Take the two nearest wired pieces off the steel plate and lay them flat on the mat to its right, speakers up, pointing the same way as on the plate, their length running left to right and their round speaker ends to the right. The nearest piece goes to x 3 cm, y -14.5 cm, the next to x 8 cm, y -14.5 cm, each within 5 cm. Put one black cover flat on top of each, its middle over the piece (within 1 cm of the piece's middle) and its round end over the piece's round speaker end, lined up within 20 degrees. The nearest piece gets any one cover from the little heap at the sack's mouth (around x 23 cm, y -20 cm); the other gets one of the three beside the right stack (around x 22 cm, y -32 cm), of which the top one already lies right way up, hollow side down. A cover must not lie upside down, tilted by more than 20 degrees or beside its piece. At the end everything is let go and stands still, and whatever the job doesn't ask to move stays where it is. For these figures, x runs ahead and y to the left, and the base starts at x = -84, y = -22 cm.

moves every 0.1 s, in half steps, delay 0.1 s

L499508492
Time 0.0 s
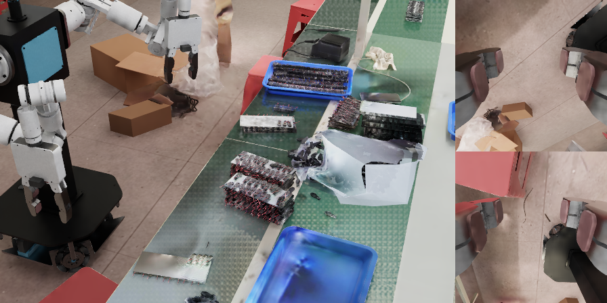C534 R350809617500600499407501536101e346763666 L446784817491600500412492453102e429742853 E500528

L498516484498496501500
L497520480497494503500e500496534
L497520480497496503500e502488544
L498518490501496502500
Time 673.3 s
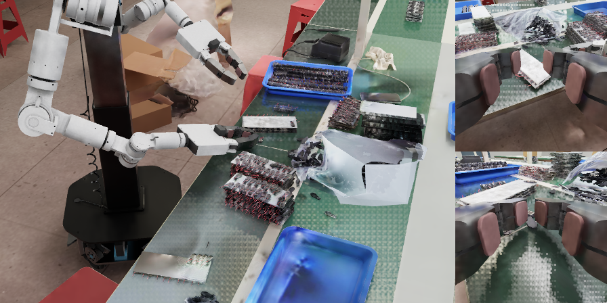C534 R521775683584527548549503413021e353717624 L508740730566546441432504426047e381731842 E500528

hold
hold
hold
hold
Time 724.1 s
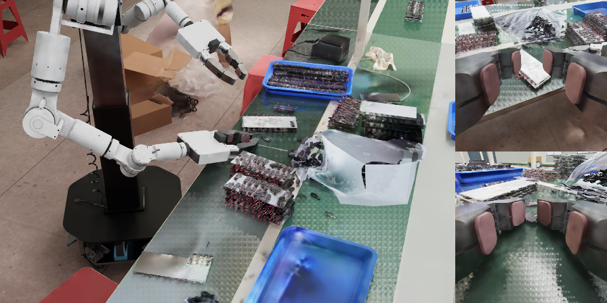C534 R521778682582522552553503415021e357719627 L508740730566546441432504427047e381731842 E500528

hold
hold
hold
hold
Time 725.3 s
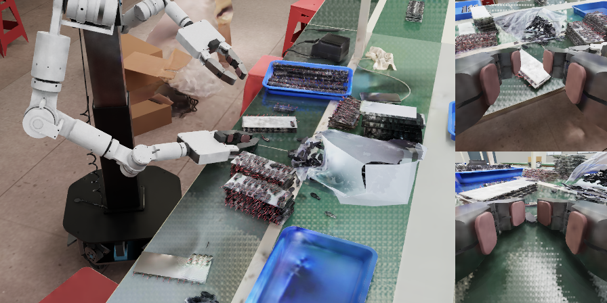C534 R521778682582522552553503415021e357719627 L508740730566546441432504427048e381731842 E500528

hold
hold
hold
hold
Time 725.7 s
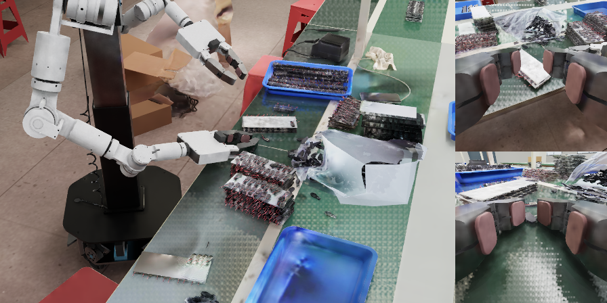C534 R521778682582522552553503415021e357719627 L508740730566546441432504427048e381731842 E500528

hold
hold
hold
hold
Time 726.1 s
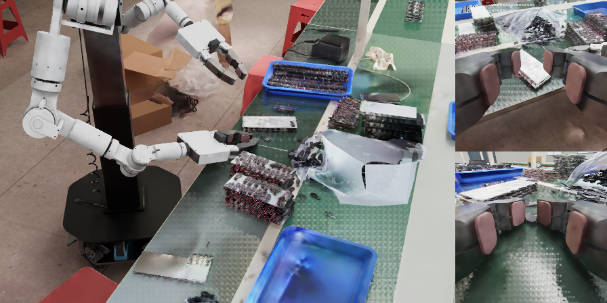C534 R521778682582522552553503415021e357719627 L508740730566546441432504427047e381731842 E500528

hold
hold
hold
hold
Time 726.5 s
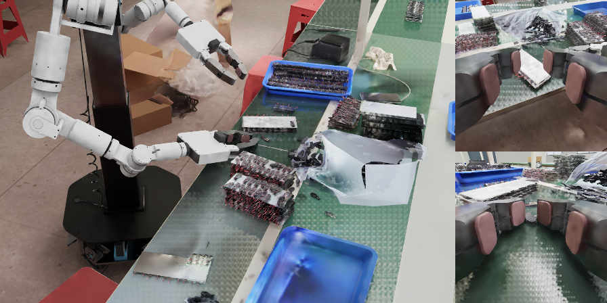C534 R521778682582522552553503415021e357719627 L508740730566546441432504427047e381731842 E500528

hold
hold
hold
hold
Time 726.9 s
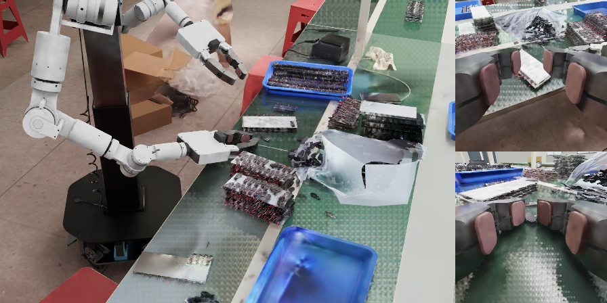C534 R521778682582522552553503415021e357719627 L508740730566546441432504427047e381731842 E500528

hold
hold
hold
hold
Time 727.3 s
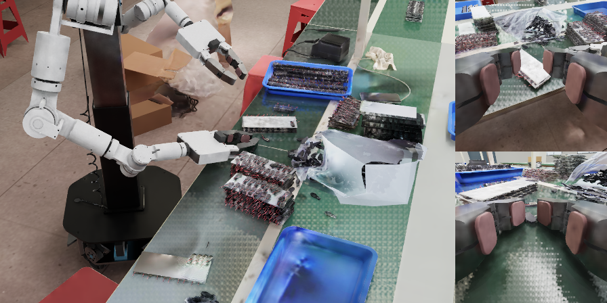C534 R521778682582522552553503415021e357719627 L508740730566546441432504427046e381731842 E500528

hold
hold
hold
hold
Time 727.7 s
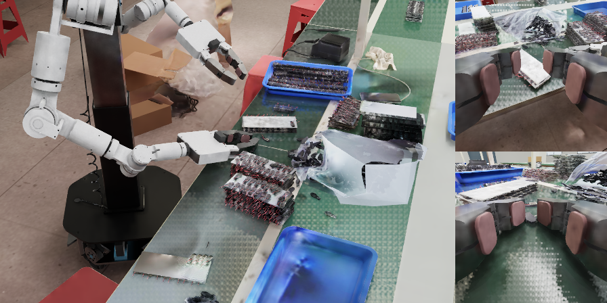C534 R521778682582522552553503415021e357719627 L508740730566546441432504427046e381731842 E500528

hold
hold
hold
hold
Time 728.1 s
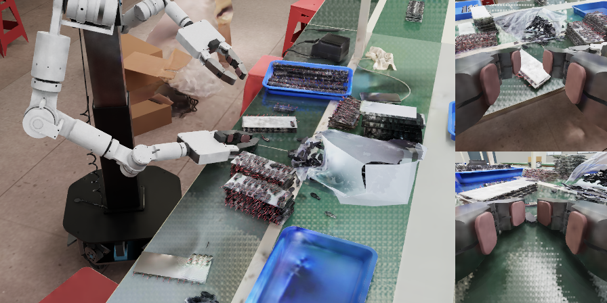C534 R521778682582522552553503415021e357719627 L508740730566546441432504427046e381731842 E500528

hold
hold
hold
hold
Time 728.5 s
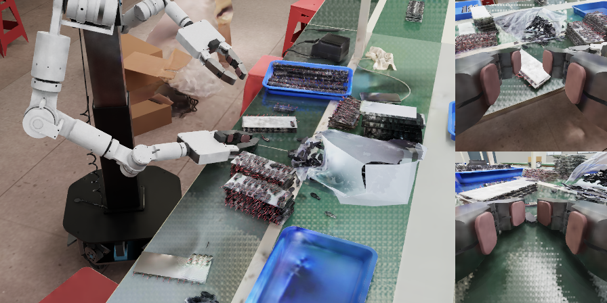C534 R521778682582522552553503415021e357719627 L508740730566546441432504427046e381731842 E500528

hold
hold
hold
hold
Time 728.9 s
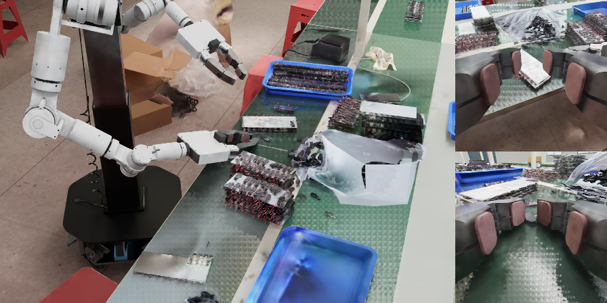C534 R521778682582522552553503415021e357719627 L508740730566546441432504427045e381731842 E500528

hold
hold
hold
hold
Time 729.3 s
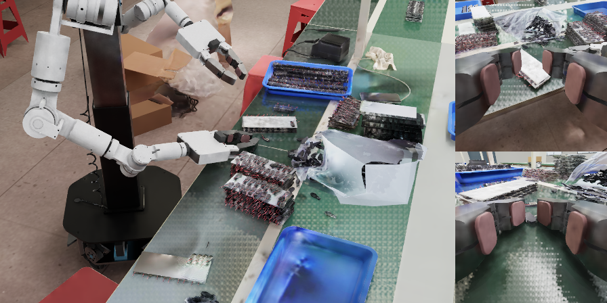C534 R521778682582522552553503415021e357719627 L508740730566546441432504427045e381731842 E500528

hold
hold
hold
hold
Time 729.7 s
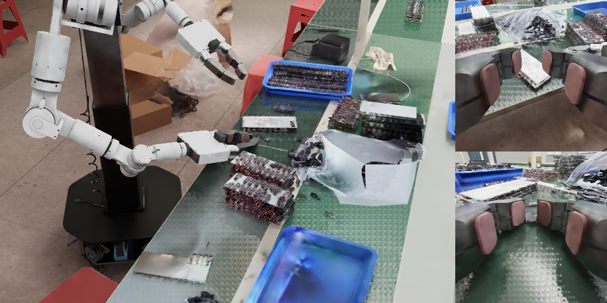C534 R521778682582522552553503415021e357719627 L508740730566546441432504427045e381731842 E500528

hold
hold
hold
R500498500
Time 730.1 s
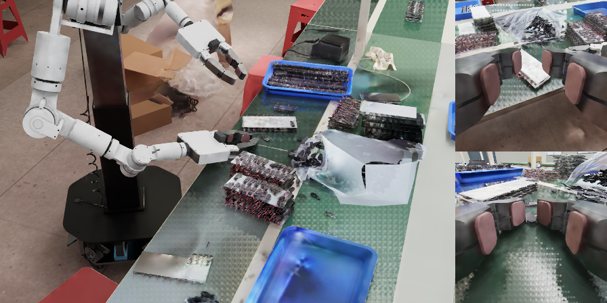C534 R521778682582522552553503415021e357719627 L508740730566546441432504427045e381731842 E500528

R502498500
R502498500
R500496502
hold
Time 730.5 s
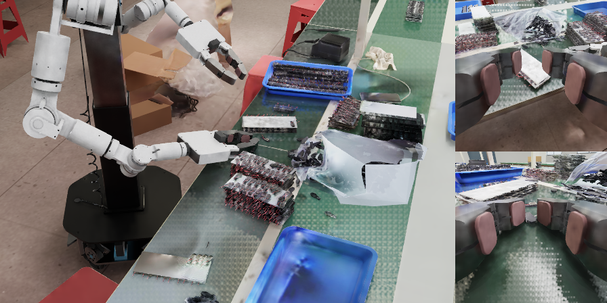C534 R521778682583522552553503415021e357719627 L508740730566546441432504427045e381731842 E500528

hold
hold
hold
hold
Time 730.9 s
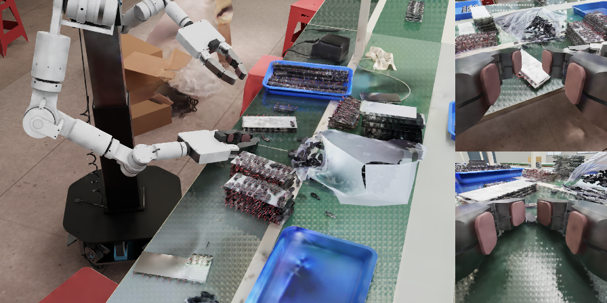C534 R521777682583522552553503415021e357719627 L508740730566546441432504427046e381731842 E500528

hold
hold
hold
hold
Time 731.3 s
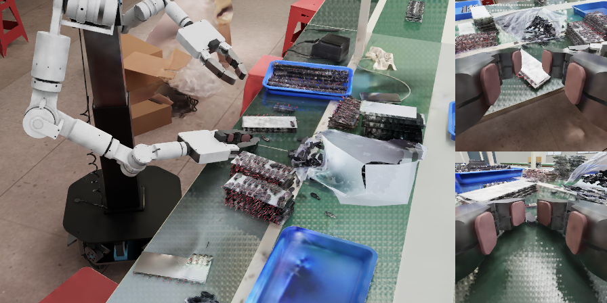C534 R522777682583522552553503415021e357719627 L508740730566546441432504427046e381731842 E500528

hold
hold
hold
hold
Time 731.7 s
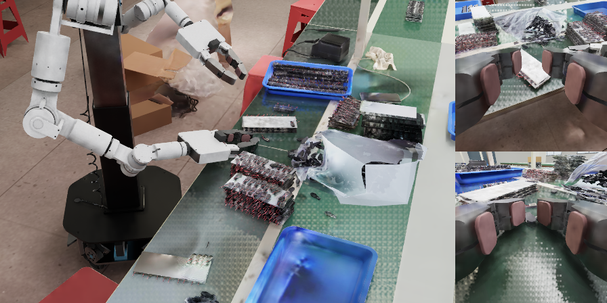C534 R522777682583522552553503415021e357719627 L508740730566546441432504427046e381731842 E500528

hold
hold
hold
hold
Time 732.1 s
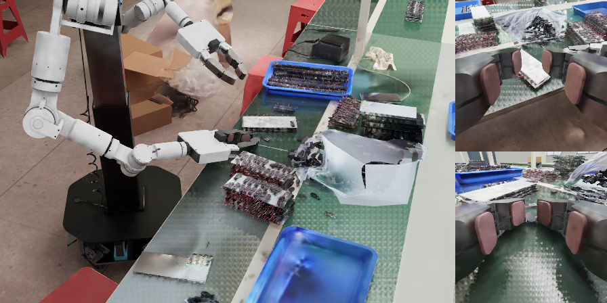C534 R522777682583522552553503415021e357719627 L508740730566546441432504427046e381731842 E500528

hold
hold
hold
hold
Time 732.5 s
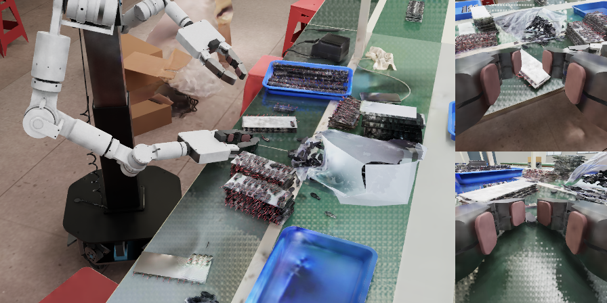C534 R522777682583522552553503415021e357719627 L508740730566546441432504427047e381731842 E500528

hold
hold
hold
hold
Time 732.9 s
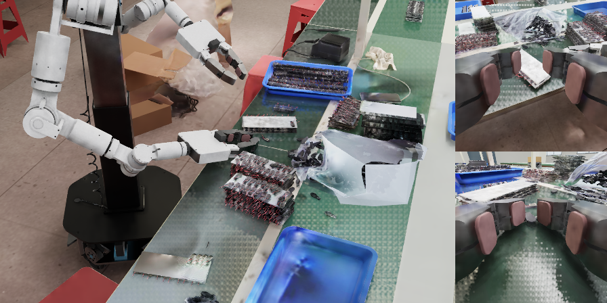C534 R522777682583522552553503415021e357719627 L508740730566546441432504427047e381731842 E500528

hold
hold
hold
hold
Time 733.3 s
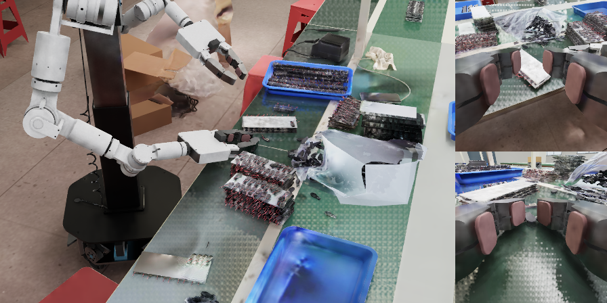C534 R522777682583522552553503415021e357719627 L508740730566546441432504427047e381731842 E500528

hold
hold
hold
hold
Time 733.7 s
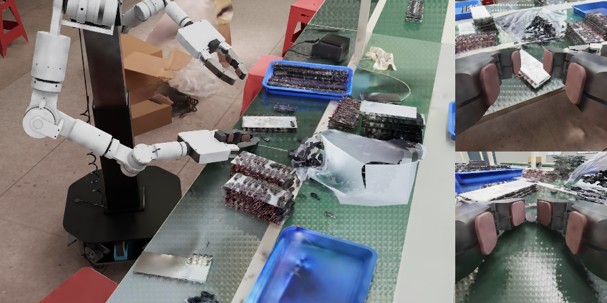C534 R522777682583522552553503415021e357719627 L508740730566546441432504427048e381731842 E500528

hold
hold
hold
hold
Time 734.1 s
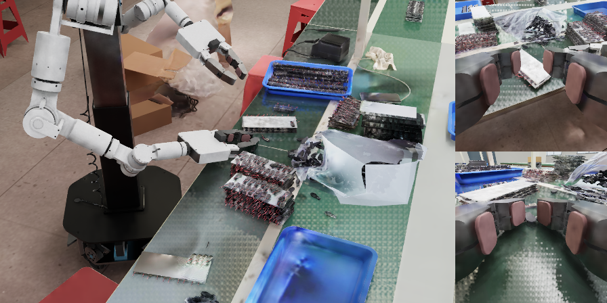C534 R522777682583522552553503415021e357719627 L508740730566546441432504427048e381731842 E500528

hold
hold
hold
hold
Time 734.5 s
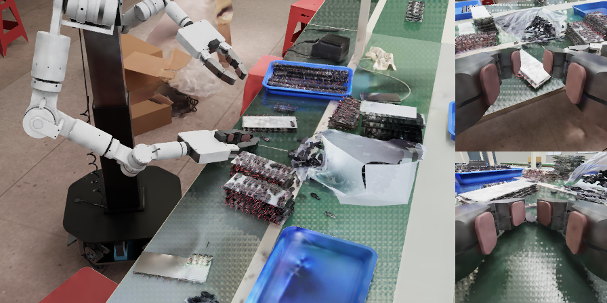C534 R522777682583522552553503415021e357719627 L508740730566546441432504427048e381731842 E500528

hold
hold
hold
hold
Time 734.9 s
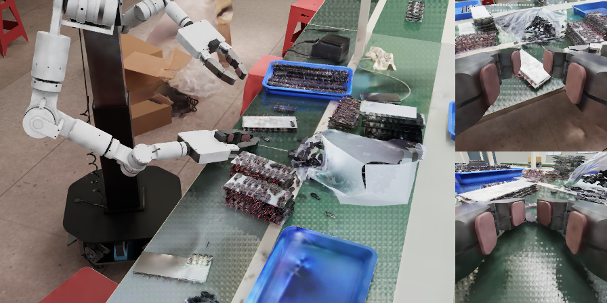C534 R522777682583522552553503415021e357719627 L508740730566546441432504427047e381731842 E500528

hold
hold
hold
hold
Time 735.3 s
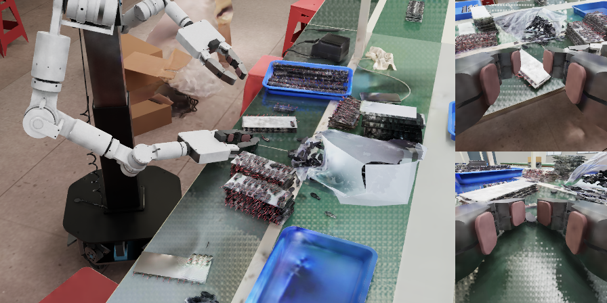C534 R522777682583522552553503415021e357719627 L508740730566546441432504427047e381731842 E500528

hold
hold
hold
hold
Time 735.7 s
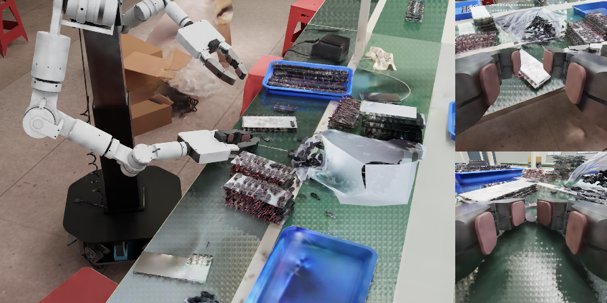C534 R522777682583522552553503415021e357719627 L508740730566546441432504427047e381731842 E500528

hold
hold
hold
hold
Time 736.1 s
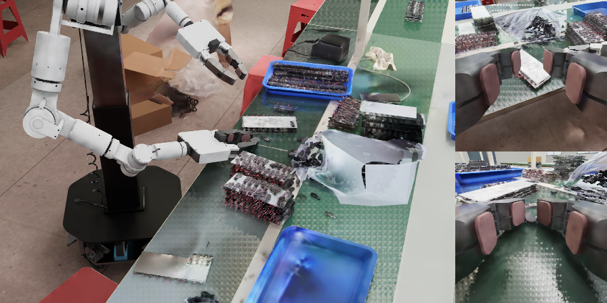C534 R522777682583522552553503415021e357719627 L508740730566546441432504427046e381731842 E500528

hold
hold
hold
hold
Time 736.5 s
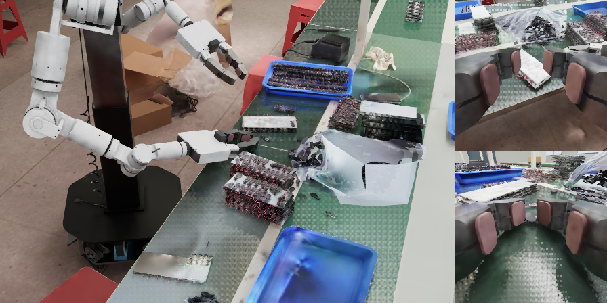C534 R522777682583522552553503415021e357719627 L508740730566546441432504427048e381731842 E500528

hold
hold
hold
hold
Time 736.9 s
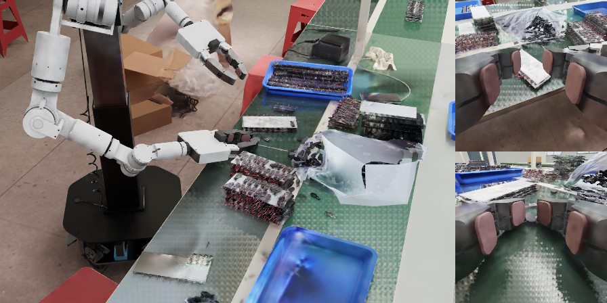C534 R522777682583522552553503415021e357719627 L508740730566546441432504427047e381731842 E500528

hold
hold
hold
hold
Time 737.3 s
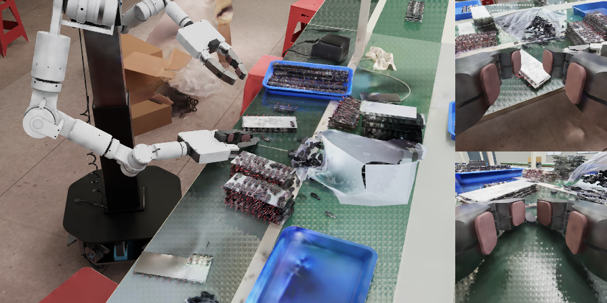C534 R522777682583522552553503415021e357719627 L508740730566546441432504427046e381731842 E500528

hold
hold
hold
hold
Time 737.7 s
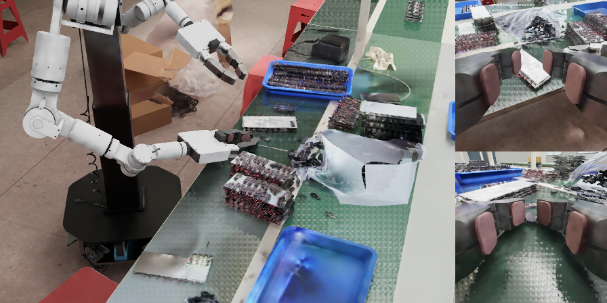C534 R522777682583522552553503415021e357719627 L508740730566546441432504427045e381731842 E500528

hold
hold
hold
hold
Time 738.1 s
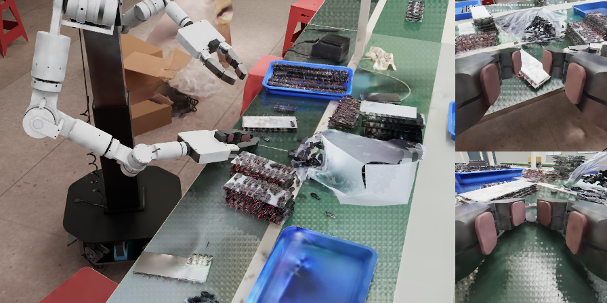C534 R522777682583522552553503415021e357719627 L508740730566546441432504427045e381731842 E500528

hold
hold
hold
hold
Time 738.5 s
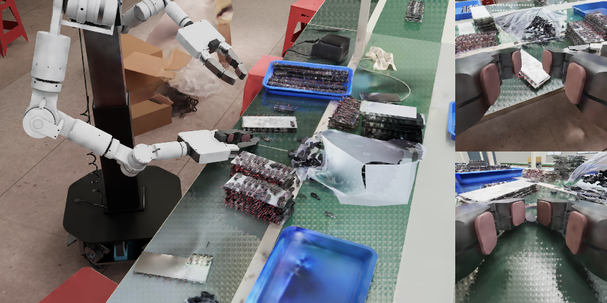C534 R522777682583522552553503415021e357719627 L508740730566546441432504427045e381731842 E500528

hold
hold
hold
hold
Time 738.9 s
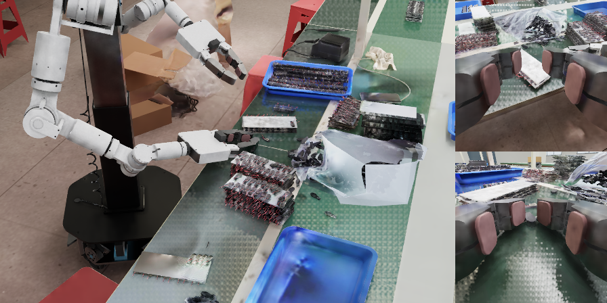C534 R522777682583522552553503415021e357719627 L508740730566546441432504427045e381731842 E500528

hold
hold
hold
hold
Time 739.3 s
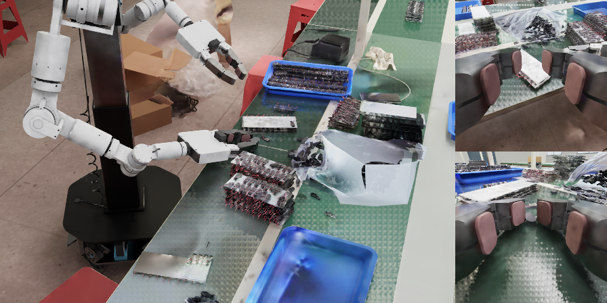C534 R522777682583522552553503415021e357719627 L508740730566546441432504427044e381731842 E500528

hold
hold
hold
hold
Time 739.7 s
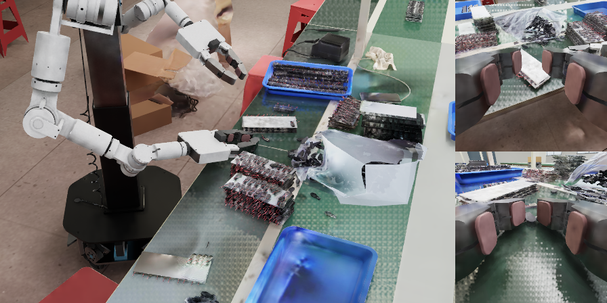C534 R522777682583522552553503415021e357719627 L508740730566546441432504427045e381731842 E500528

hold
hold
hold
hold
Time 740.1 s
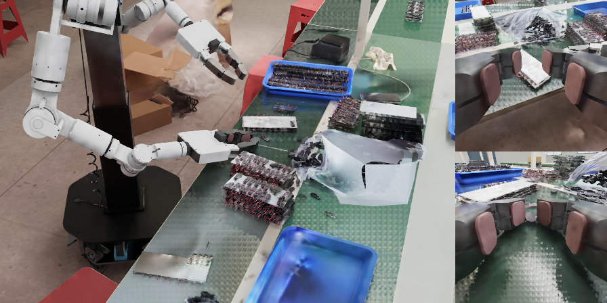C534 R522777682583522552553503415021e357719627 L508740730566546441432504427046e381731842 E500528

hold
hold
hold
hold
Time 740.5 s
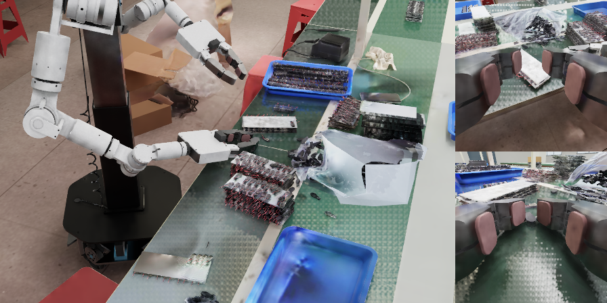C534 R522777682583522552553503415021e357719627 L508740730566546441432504427046e381731842 E500528

hold
hold
hold
hold
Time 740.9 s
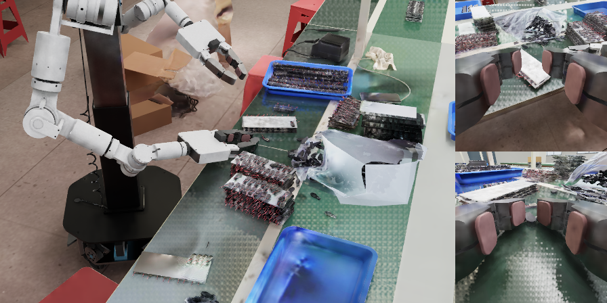C534 R522777682583522552553503415021e357719627 L508740730566546441432504427046e381731842 E500528

hold
hold
hold
hold
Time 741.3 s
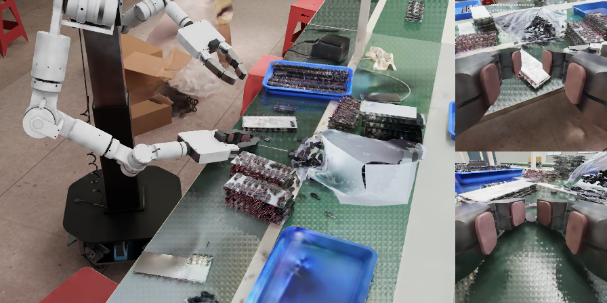C534 R522777682583522552553503415021e357719627 L508740730566546441432504427047e381731842 E500528

hold
hold
hold
hold
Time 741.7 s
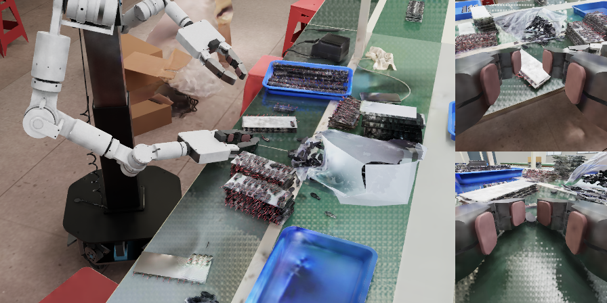C534 R522777682583522552553503415021e357719627 L508740730566546441432504427047e381731842 E500528

hold
hold
hold
hold
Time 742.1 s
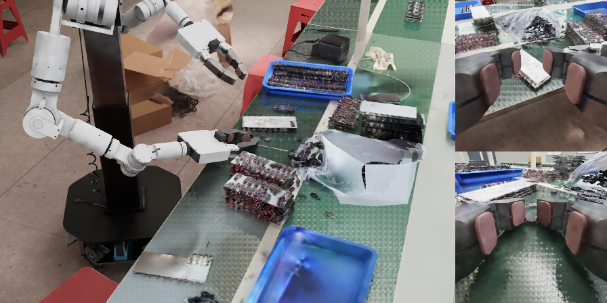C534 R522777682583522552553503415021e357719627 L508740730566546441432504427047e381731842 E500528

hold
hold
hold
hold
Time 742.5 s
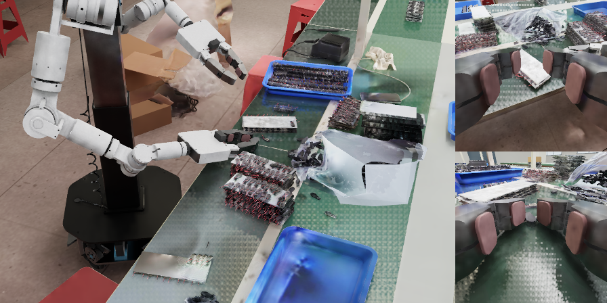C534 R522777682583522552553503415021e357719627 L508740730566546441432504427048e381731842 E500528

hold
hold
hold
hold
